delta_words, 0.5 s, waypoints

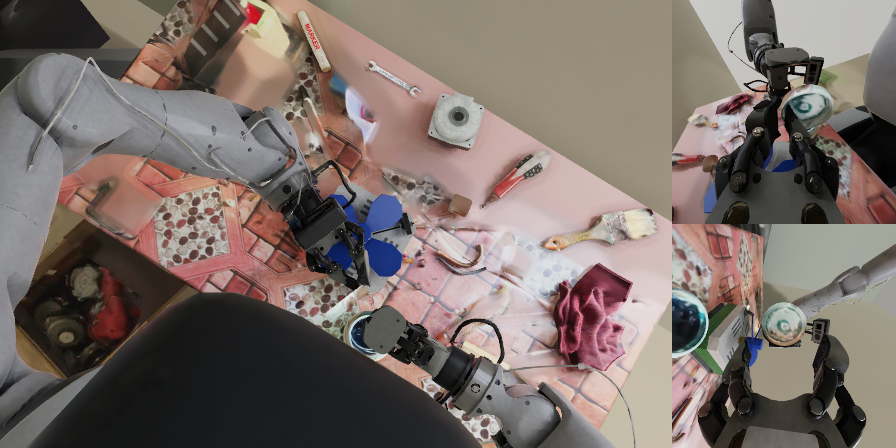R 50 913 10, -84 6 54, -14 -98 -10, 91. L 35 911 55, 60 2 -80, -79 17 -59, 4. Camera 1078, 0 99 15, 100 0 0

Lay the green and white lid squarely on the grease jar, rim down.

R left 4 away 1 tipaway 0 open 1 L right 4 near 2 tipright 1 close 4
